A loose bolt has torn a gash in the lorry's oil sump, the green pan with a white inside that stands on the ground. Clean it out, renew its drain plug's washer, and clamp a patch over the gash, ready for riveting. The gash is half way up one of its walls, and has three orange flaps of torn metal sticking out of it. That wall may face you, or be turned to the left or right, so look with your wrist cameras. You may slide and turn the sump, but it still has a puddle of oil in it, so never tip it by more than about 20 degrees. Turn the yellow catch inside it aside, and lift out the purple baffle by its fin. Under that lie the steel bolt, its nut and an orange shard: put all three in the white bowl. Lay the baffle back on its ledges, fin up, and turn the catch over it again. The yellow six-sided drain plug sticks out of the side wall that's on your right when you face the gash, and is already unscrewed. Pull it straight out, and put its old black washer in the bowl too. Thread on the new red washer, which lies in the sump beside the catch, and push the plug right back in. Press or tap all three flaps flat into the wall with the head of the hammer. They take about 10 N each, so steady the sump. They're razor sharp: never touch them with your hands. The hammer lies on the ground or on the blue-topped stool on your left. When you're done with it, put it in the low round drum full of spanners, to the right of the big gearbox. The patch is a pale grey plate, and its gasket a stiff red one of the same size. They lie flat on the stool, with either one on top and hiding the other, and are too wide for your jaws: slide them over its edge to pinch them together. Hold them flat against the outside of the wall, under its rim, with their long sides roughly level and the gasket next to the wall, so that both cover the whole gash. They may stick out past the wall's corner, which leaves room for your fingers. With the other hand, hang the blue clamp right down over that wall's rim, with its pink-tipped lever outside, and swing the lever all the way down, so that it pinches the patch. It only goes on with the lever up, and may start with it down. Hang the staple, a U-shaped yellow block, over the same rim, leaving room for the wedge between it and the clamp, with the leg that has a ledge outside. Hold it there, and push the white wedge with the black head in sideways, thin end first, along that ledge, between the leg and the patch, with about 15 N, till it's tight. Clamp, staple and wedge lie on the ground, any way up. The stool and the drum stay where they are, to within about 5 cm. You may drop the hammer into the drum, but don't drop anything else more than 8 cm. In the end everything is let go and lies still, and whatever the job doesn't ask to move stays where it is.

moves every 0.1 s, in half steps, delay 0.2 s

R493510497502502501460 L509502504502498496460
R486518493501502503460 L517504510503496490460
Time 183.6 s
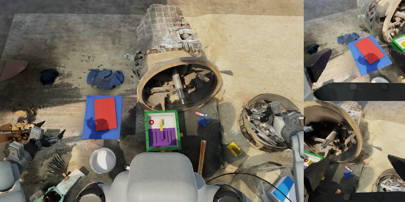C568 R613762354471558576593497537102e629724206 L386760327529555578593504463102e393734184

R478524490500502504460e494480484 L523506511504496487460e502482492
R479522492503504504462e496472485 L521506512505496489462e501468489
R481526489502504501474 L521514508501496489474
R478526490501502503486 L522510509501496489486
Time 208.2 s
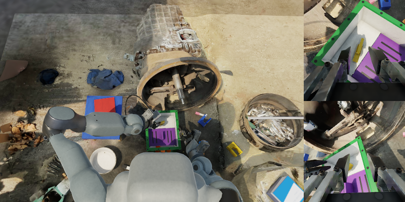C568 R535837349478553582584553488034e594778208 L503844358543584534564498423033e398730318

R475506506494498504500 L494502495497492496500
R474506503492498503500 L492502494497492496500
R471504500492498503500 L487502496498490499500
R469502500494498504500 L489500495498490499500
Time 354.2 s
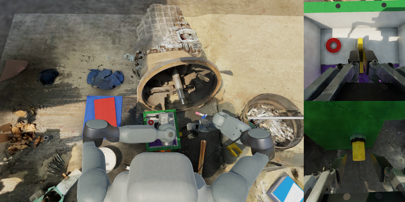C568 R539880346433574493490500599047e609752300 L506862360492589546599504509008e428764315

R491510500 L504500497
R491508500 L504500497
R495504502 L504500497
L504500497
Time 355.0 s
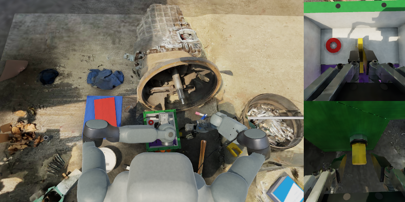C568 R537882346432573493490500599047e607755300 L506862360492589546599504509008e428764315

L504500497
L504500497
L504500497
L504500497
L504500497
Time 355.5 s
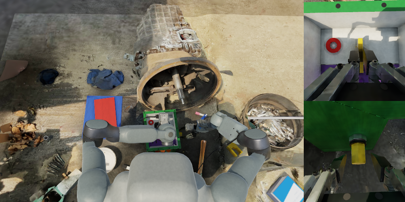C568 R537882346432573493490500600047e607755299 L506862360492589546599504509008e428764315

R501500498500500500460 L504500497501500498540
R500500500500500500460 L504500497501500498540
R498500499500500500464 L500500500500500500535
R498500499500500500477 L495500506500498500516
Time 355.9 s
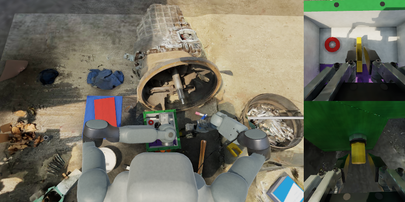C568 R538882346433574493490500600024e607755299 L507862359493589545600503509034e428764315

R498500499500500500477 L495500506500498500505
R498500499500500500477 L496498505
L496500503
hold
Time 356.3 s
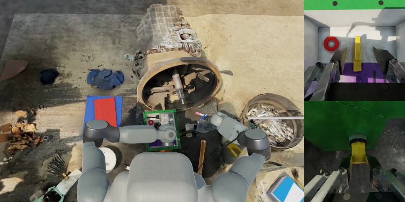C568 R537882346433574493490500600024e607755299 L507862360493589545599503509049e427764315

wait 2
L500488496
L501478489
L504472487501502498500
L505472485
L503474484499504497500
L505472485
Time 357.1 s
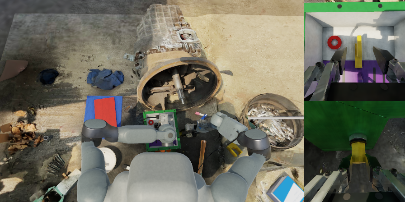C568 R537882346433574493490500600024e607755299 L506857358493589545599503510049e426763316

L502472486e495478515
L506474483e498476517
R506500501 L499476484500508496500
R514500502 L493480479498512490500
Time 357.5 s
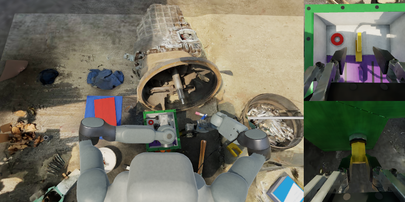C568 R537882346433574493490500600024e607755299 L506852355494589545600502509049e422760316

R521500501 L485482480498512490500
R527502504 L492480476496514489500
R525502503 L493482479498514490500e458470500
R525502503 L489484481498512490500e455468496
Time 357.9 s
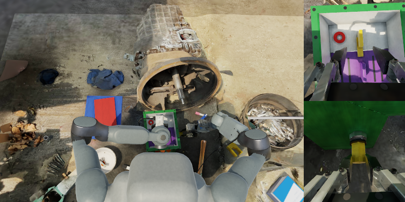C568 R540882346432573493490500599024e607755299 L504848351504590544600495500049e414755316

R527500504 L488484479496514489500
R531502504 L484484477497516488500
R533502505e504510487 L486482478497516488500
R522500504e504510487 L492490485498510495500
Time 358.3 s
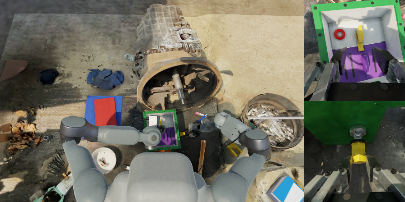C568 R544882346433573493490500599024e608755298 L502845348516590541599486491049e404750313

R518492509501502503490 L494488486499508493500
R519488507500500504490 L492486480497514488500
R525486508499502506490 L481484480496514489500
R528486507499502506490 L483482481496514489500
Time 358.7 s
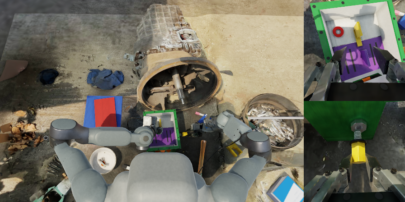C568 R547880346431572492489500599024e608756297 L499842345527589537596478482049e394745308

R522494506 L494490486499510493500
R513486506500502504490 L492492489500506496500e475494477
R505474503499502511490e508508484 L495490482497510492500
R509470504500502513490e507512481 L488490483498510490500
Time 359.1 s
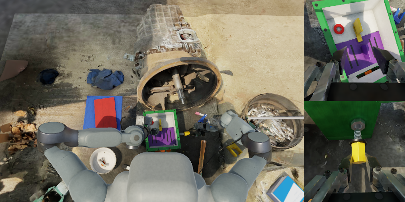C568 R549878347428569492490501599024e609757296 L497839343534588535593474476049e387741304

R510470507500502513490 L489490486498510490500
R509470509501502512490 L488488483497512492500
R510476507500502509490 L488490488498510495500
R510476503500500509490 L491490487499508493500
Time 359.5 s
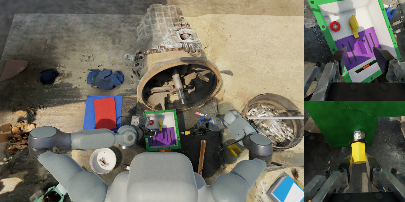C568 R549872347422562492490500599024e609758294 L495837340542586530589467470049e381738298

R507474503499500511490e501514485 L492490485497510492500
R508472506498502513490e499518484 L488490483497510492500
R507470508500504513490 L488488488500510491500
R506472505501502512490 L485490484497510492500
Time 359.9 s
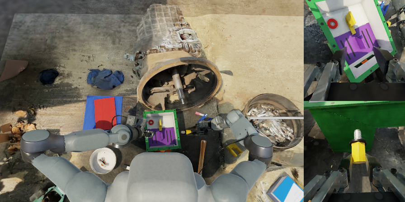C568 R549866347416554491489501599024e610760292 L493834337550583525584460464049e376734293

R507476503500502509490 L489492486496508494500
R507476503498502508490 L489492490498508495500
R505474503497502510490 L490494489499510493500
R505472503499502511490e499512488 L487494489499510493500
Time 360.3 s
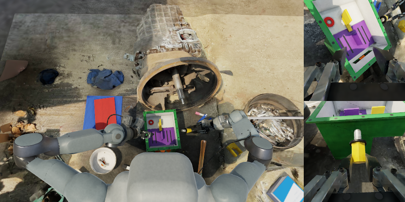C568 R549860347412547490490501599024e609761290 L491832334556580520579455459049e373731289

R504472502499502511490e500512487 L486494489499508493500
R500470504498504513490 L486492489499508493500
R503472504497504510490 L486492487496510494500
R504484500499502506490 L490496493497506496500
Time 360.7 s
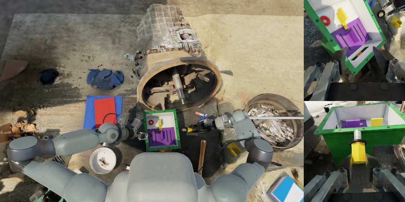C568 R549854347409539491491502600024e610762289 L489830332562577515573450454049e370729285

R499484497496502503490 L491496496500504496500
R490482493493504501490 L490494489498508495500
R486478489493504501490 L486496487498508495500
R485478486493504501490 L488494492499508493500
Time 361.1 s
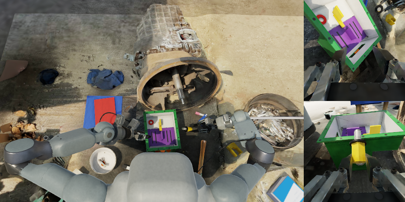C568 R548851346408537492493505600024e611761287 L487828330566574511569446452049e369727283

R484476488492504503490 L488494488498508495500
R484476488492504503490 L486494491498508495500
R482478487495504502490 L489494490498508495500
R480482486494504499490 L486496491498508495500
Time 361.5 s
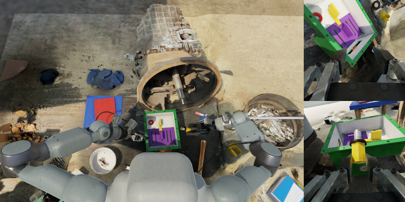C568 R544846344407536493497511599024e617758283 L485826328571571506562442448049e367726280

R476488484494502499490 L488494488499508493500
R475488483494502499490 L487494489498506495500
R476490484493504497490 L487494489496508494500
R478490485493504497490 L489494490498508495500
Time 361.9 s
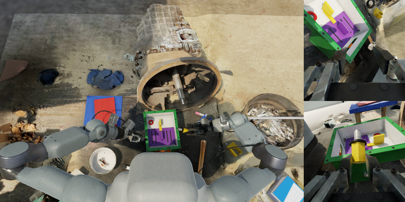C568 R539844341407536494499515599024e620756281 L483825326574567502557439445049e367725279

R476488484494502499490 L486496493498506495500
R476490484495502497490 L488494488499508493500
R477492487498502499490 L489500495
R475492488e500508487 L496502498e501490507
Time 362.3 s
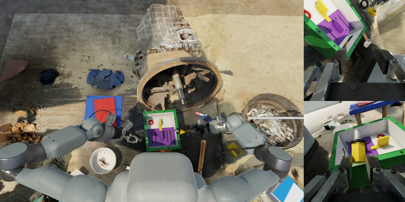C568 R534842339408538495502520598024e622754278 L481823324577563496550435443049e366723278

R472496489500500504490e496514489 Le502490510
R472492493
R472492493500500504490
R475494492500498504490
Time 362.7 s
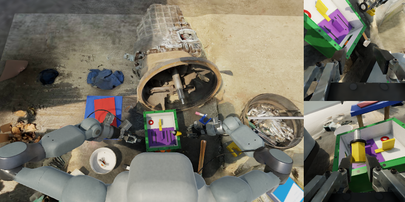C568 R529841336407536495502520598024e622754277 L481823324577563497550435443049e366722278

R475496492 L502502496
R480496495501500503490
R479498492502500505490
R475498492504498506490
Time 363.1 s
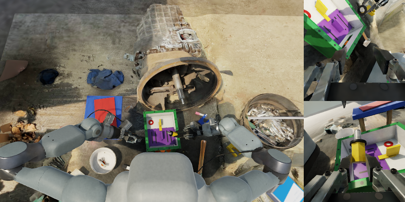C568 R524840335406534494501520598024e621756277 L481823324577563496550435442049e366722278

R472498493505498507490
R473498496505498507490 Le502490510
R474498494504498506490 Le502490510
R475498497505498507490
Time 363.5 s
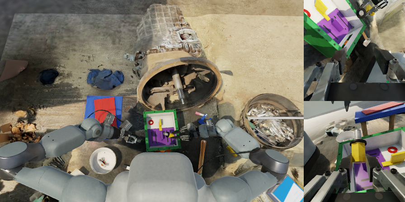C568 R517840333405529493498517599024e619759277 L481823324577563496550435442049e366722279

R476500495505498507490e486524493
R483502498e486522491
R483498498502500505490
R482496496
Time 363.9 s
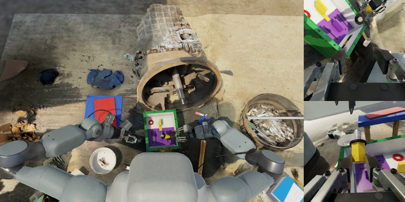C568 R512839331404526492496514599024e617761277 L481823324577563496550435442049e366721279

R476496491500498504490
R476494491500498504490
R473496491502498505490
R476496491
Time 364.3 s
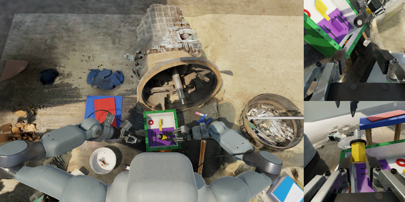C568 R507838330403523491494513599024e616764276 L481823324577563496550435442049e367721280

R476496491502500505490e490518489 Le503492508
R480496490e490518489 Le502490510
R483496494498500504490
R487494496
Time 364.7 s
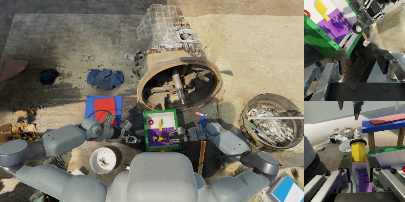C568 R502838328402520491493512599024e614766276 L481823324577563496550435442049e367721280

R485494495
R486494493499500502490
R488496492
R490498493
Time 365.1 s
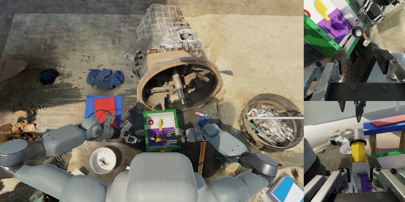C568 R499837327402519491493513599024e613767275 L481823323577563496550435443049e367720280

R491498496497500501490
R491496496
R491496496e495510491
R494498495e495510491
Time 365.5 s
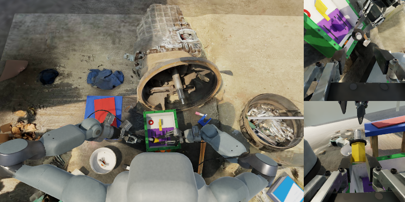C568 R497836325402518491493514599024e613768274 L481823324577563496550435442049e367720281

R493496497
R494496499499500502490
R494496499 Le503492508
R494498499 Le503492508
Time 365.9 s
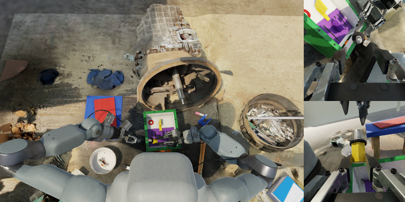C568 R495836324402518490493514599024e613769273 L481823324577563496550435442049e367720281

R495500497
R493498497497500501490
R493498497
R493498497
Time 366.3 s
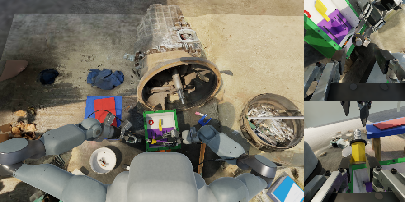C568 R494835324402517490493515599024e612769273 L481823324578563496550435442049e367719281

R497500496
hold
hold
hold
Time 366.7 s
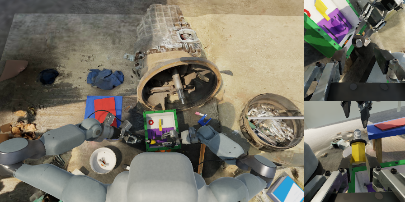C568 R493835323402517490492516598024e612769273 L481823324577563496550435442049e367719282

hold
L507506499
L514512498499500502500
L515516496
L512516497498500504500
L510514498
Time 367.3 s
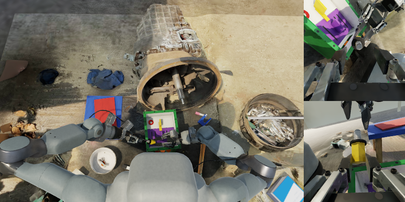C568 R493835323402517490492516598024e612769273 L483824324577564496550435442049e368720284

L510512498
L507510499
L507510499501500503500
L507510499
